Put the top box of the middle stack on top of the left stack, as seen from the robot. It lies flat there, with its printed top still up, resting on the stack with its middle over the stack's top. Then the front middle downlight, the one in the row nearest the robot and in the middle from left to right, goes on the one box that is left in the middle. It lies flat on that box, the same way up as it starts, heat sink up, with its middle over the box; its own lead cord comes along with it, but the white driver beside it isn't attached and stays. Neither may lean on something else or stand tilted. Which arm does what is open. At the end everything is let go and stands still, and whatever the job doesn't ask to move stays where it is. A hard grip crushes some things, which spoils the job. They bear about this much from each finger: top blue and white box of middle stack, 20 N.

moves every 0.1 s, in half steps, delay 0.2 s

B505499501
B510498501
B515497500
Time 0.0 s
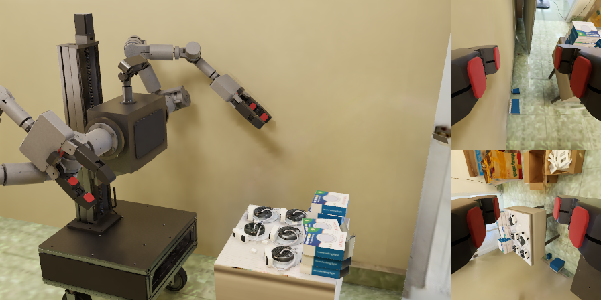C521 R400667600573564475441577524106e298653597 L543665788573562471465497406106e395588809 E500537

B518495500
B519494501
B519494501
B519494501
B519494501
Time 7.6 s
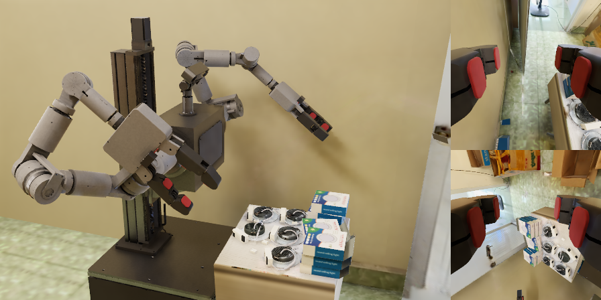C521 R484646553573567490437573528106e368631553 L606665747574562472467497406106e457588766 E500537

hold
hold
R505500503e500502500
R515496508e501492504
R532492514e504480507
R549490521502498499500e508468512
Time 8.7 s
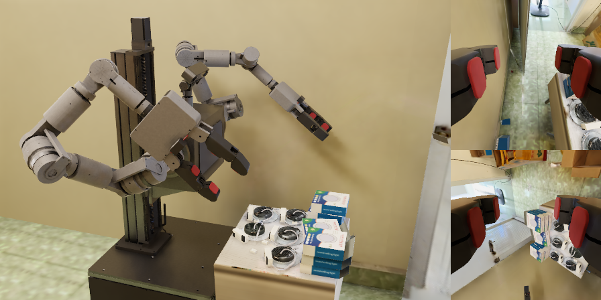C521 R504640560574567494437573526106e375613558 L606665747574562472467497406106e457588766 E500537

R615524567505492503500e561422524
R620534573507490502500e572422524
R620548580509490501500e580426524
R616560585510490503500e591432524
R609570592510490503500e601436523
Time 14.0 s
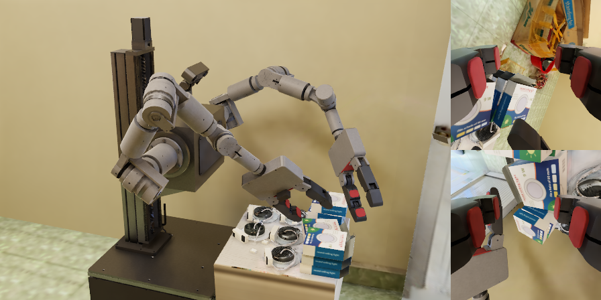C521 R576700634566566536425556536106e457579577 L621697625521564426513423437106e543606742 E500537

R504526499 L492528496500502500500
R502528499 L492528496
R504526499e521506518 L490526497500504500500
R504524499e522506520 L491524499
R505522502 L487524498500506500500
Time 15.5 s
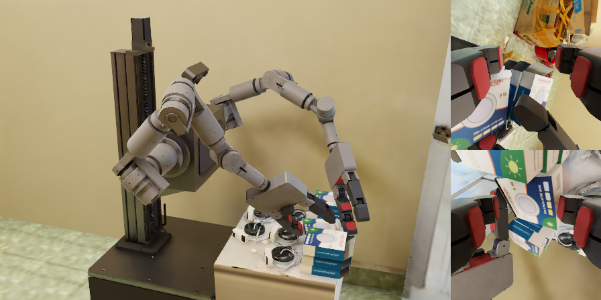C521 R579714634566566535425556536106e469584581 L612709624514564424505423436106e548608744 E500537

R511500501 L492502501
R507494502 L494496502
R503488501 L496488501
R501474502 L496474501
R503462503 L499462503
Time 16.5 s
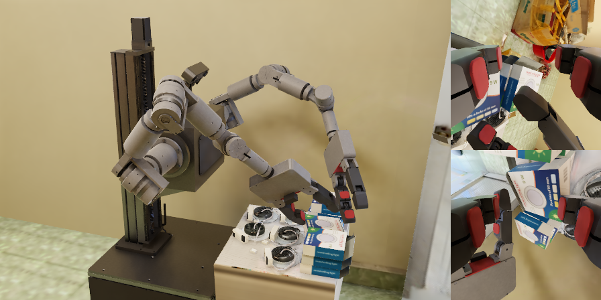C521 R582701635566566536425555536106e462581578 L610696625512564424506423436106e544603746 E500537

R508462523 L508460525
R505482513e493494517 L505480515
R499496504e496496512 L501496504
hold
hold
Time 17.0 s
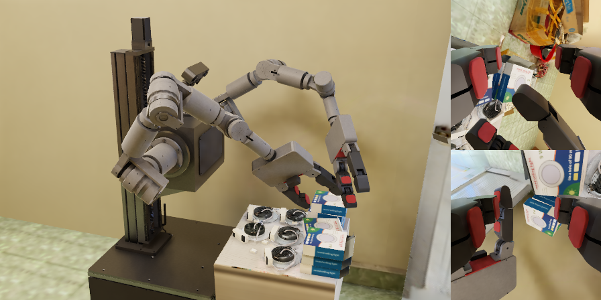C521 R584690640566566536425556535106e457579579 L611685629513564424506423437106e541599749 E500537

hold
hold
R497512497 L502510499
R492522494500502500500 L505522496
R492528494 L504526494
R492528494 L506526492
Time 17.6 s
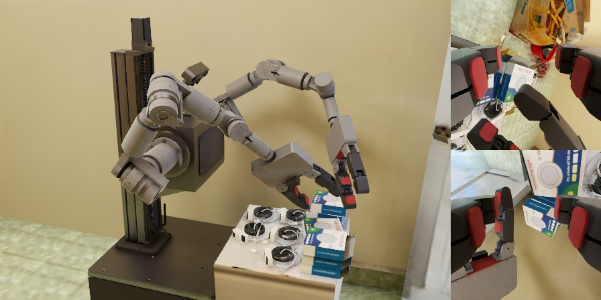C521 R583691639566566536425556536106e457579579 L611687629512564424506423436106e542599749 E500537

R492522494 L504524492
R492524494 L504524494500498500500
R492526494 L506524494
R492528494 L504526492
R492528494 L504528492
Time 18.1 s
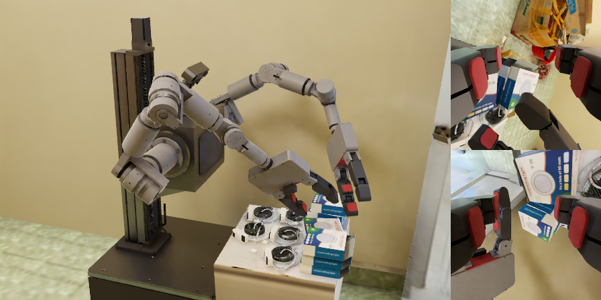C521 R581697638567566535425556536106e459579581 L613693628513564424506423436106e544602747 E500537

R492524494e507502515 L504524494
R492524494500502500500e508500518 L503524495
R492526496 L504526494
R494524496 L502526493
R495520497 L503522495
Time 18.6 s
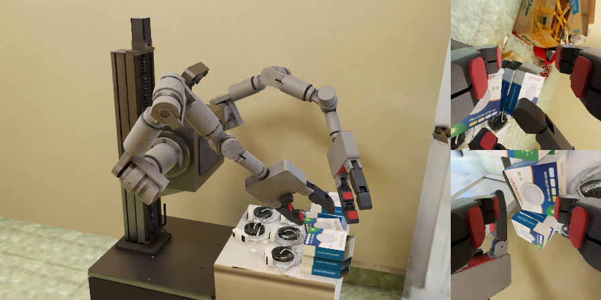C521 R579704636566566535425556537106e462580582 L614700627513564425507424436106e546606746 E500537

R494520496 L503520495
R497512497 L501512497
R500510500 L499512498
R502514499 L497514499
R502516499 L497514499
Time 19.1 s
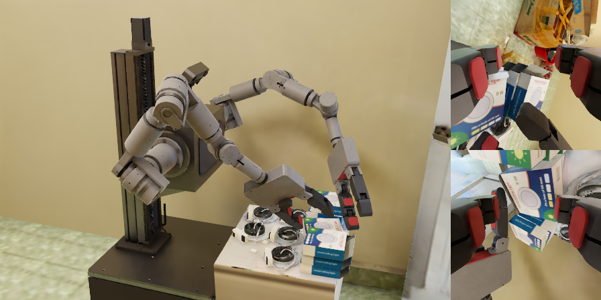C521 R578708636567566535426556537106e464581583 L615705626513564425507424436106e548608745 E500537

R502514499 L497514499
R502510499 L497510499
R504508499 L496508499
R506508500 L494508500
R504508501 L494506500500502500500
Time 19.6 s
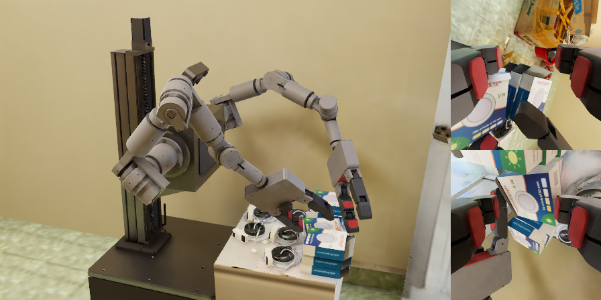C521 R578712635567566535426556537106e467582584 L614708625513564425506423436106e548609744 E500537

R504506501 L496506499
R504504499 L496506499
R502502499 L496504499
R504502501 L496502499
R506502500 L496500499
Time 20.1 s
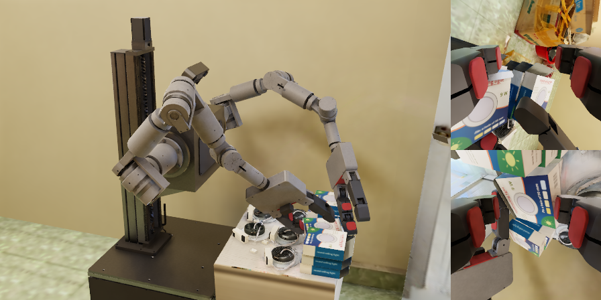C521 R579713635567566535425556537106e469583584 L613710625513564425506424436106e549609744 E500537

R506500500 L496500499
R506498498 L494500500
R504500499 L494500500
R504500501e501500508 L494500500
R506500500 L496500499
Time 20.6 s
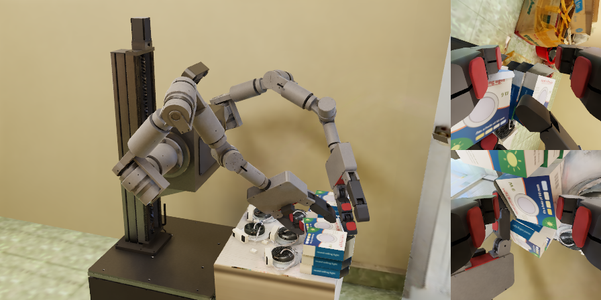C521 R580714635566566535425556536106e470584584 L613710625513564425505424436106e548609745 E500537

R506500500 L496500499
R506500500 L494500500
R506498498 L494500500
R504498501 L494500500
R504500501 L493502498
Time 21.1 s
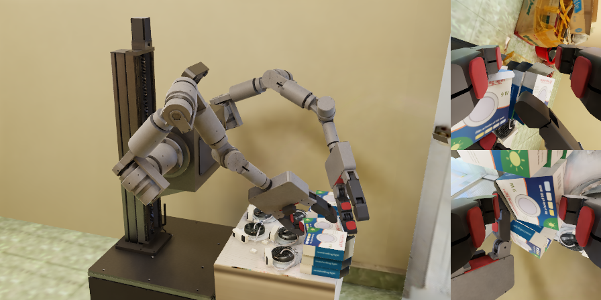C521 R581714635566566535425556536106e470584585 L613709626514564424504423436106e548608745 E500537

R506500500 L493502498
R504498501 L494502500
L496500499
L496500499
L496500499
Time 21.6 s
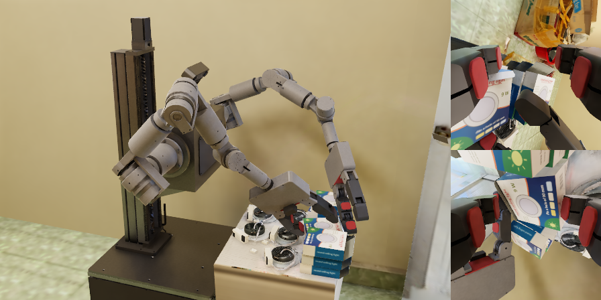C521 R582714635566567535425556536106e471584585 L612709626514564425503423436106e547607745 E500537

L495502498
L495502498
L496500499
L496502499
R502494499 L496496499
R502490499 L496492499
R503480501 L496482501
R503472501 L496474501
R503460501 L498464501
R503452503 L499456503
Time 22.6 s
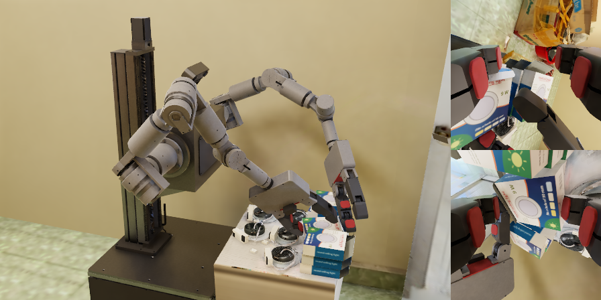C521 R581713635565567534425555535106e469584584 L612707626514564425504423436106e547606745 E500537

R506446504 L499450504
R504446507 L498448505
R505446509 L499450509
R506444513 L500450513
R508450516 L504454518
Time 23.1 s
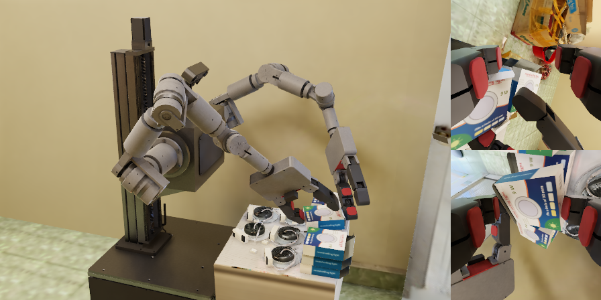C521 R582701636565567534425555536106e462580581 L612694627514564424504423436106e543602747 E500537

R509458520 L505462521
R506478513 L503480514
R503494503 L499494503
L496502499
L496502499
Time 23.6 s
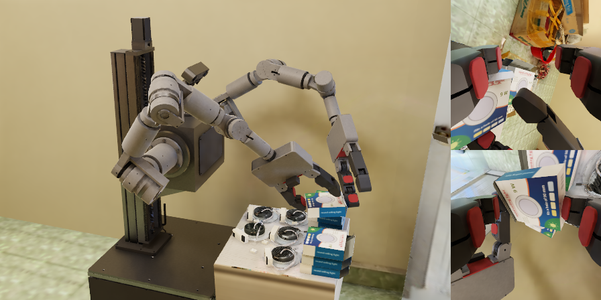C521 R583691641566567535425555535106e458579581 L614685631514564424504423436106e542599749 E500537

hold
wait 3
R506496513 L501498510
R510494524 L505498521
R511492526 L507496527
R508496518 L505498520
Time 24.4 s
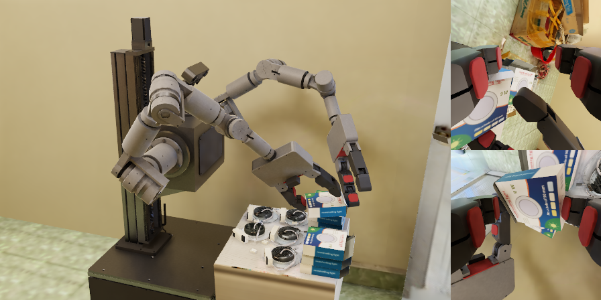C521 R584691641566567534425555536106e458579582 L614685632514564424504423436106e542598750 E500537

R511498520 L504500518
R511498526 L506500523
R512498528 L509500527
R512500528 L506502525
R510498522 L505502521
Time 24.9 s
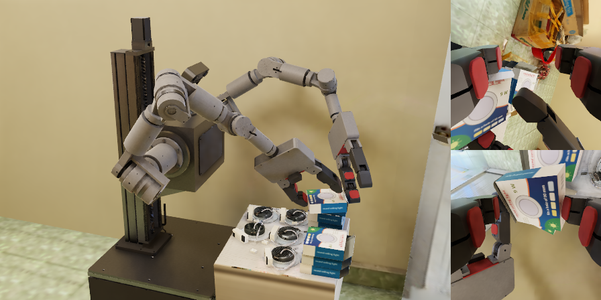C521 R586690648566567535425555536106e460579587 L616684638514564424504423436106e543597754 E500537

R510500522 L505502521
R511500526 L506502523
R512500528 L507502527
R512500528 L507502527
R510500522 L505502521
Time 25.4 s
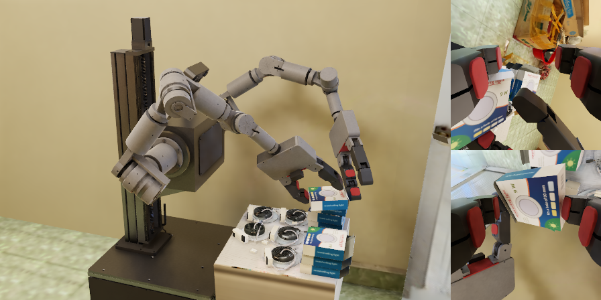C521 R589691654566567535425555536106e463579593 L619685645514564424504423436106e545596758 E500537

R510500524 L505502521
R511500526 L506502525
R512500528 L507502527
R512500528 L508502525
R510500522 L505502521
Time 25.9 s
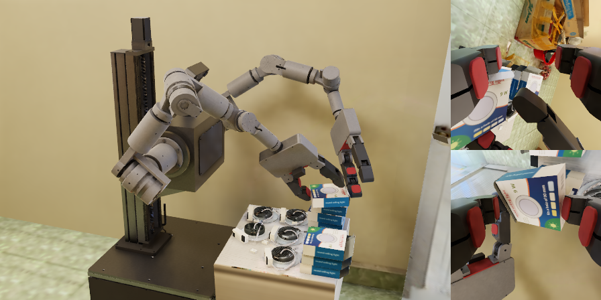C521 R591691661566567535425555536106e465580599 L621685651514564424504423436106e546596762 E500537

R509500520 L505502521
R510500522 L505502521
R510500522 L505502520
R508500518 L504502518
R508500516 L503502516
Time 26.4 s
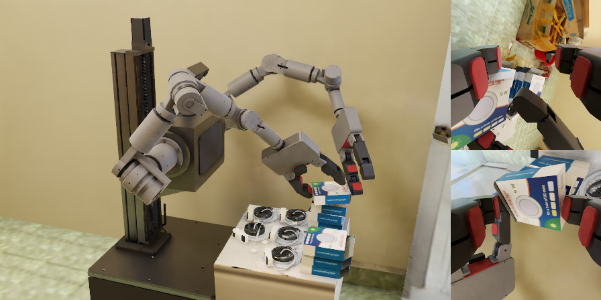C521 R593691667566567535425555536106e467582604 L624685657514564424504423436106e548596765 E500537

R505500515 L503502514
R507500515 L502502512e499500498
R505500509 L498502507e496500495
R504502507 L498504505
R504502507 L500506506
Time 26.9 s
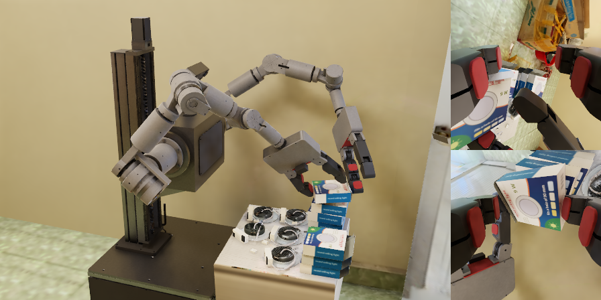C521 R595691671566567535425555536106e468583607 L625686661514564425504423436106e548596767 E500537

R504504507 L500506506
R505504509 L500506506
R503502509 L500506506
R503502508 L500506506
R504502505 L497504505
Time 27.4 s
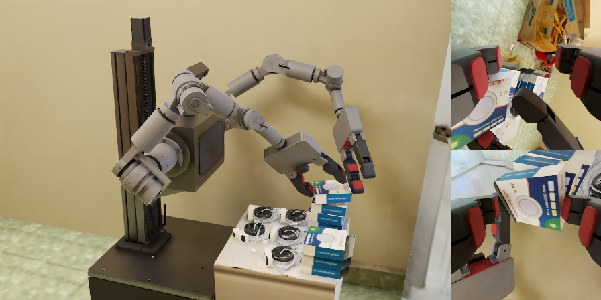C521 R596693672566567535425555536106e469584609 L626687662514564424504423436106e549596768 E500537

R504502505 L499504504
R504502505 L499504504
R503500503 L499504503
R503500501 L496504501
R502502499 L496504499
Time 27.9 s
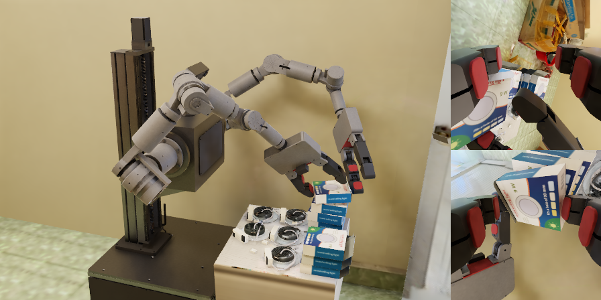C521 R596694674566567535425555536106e470584610 L626688664514564424504423436106e549596768 E500537

R503502501 L497506499
R503502501 L498506501
R500504500 L496506499
R502504499 L497506499
R502504499 L497506499
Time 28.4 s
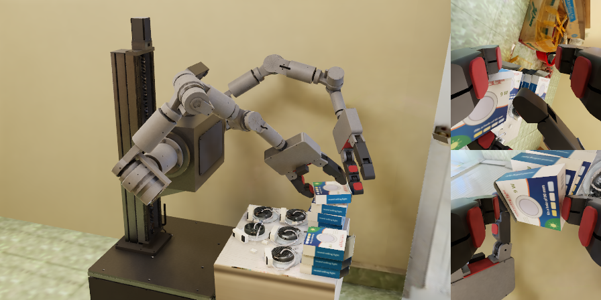C521 R596694674566567535425555536106e470584611 L626689664514564425504423436106e550596768 E500537

R501502502 L496506499
R500504500 L496504499
L496504499
L497502499
L497502499
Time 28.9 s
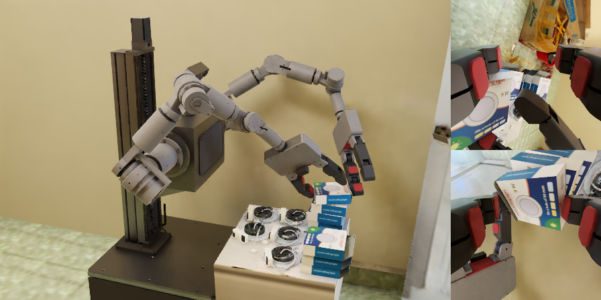C521 R596695674566567535425555537106e470585611 L627690664514564425503423436106e550597769 E500537

L496502499
L496500499
L495500497
L495502497
L496502499
L496500499
R496500499 L499500498
R490500501 L504502499
R485498501 L506502498
R481498500 L508502497
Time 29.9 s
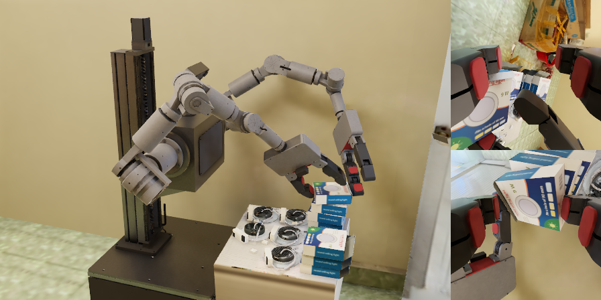C521 R596695674566567535425555537106e470584611 L627690664514564424504423436106e550597768 E500537

R481488500 L508488499
R482480502 L508476499
R476470498 L504456499
R468464494 L502440499
R464454487 L491432510499494498500
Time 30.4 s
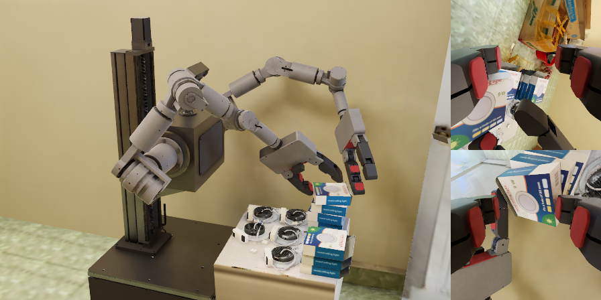C521 R592692673567566535426556536106e465582611 L628687664513564424506423436106e550598768 E500537

R460448482 L481430519499488498500
R464446481 L472428529500480500500
R467450484 L468428536500474500500
R482470489 L480456522499484498500
R494490496e499498484 L493484504
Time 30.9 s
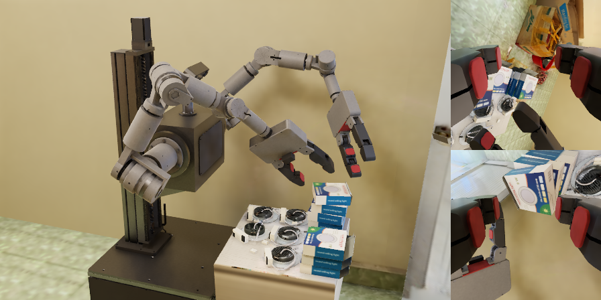C521 R582680670567566535426556537106e454577605 L623670668521564426513423437106e539588770 E500537

Re505500490
hold
hold
hold
R494512500499502504500e504502501
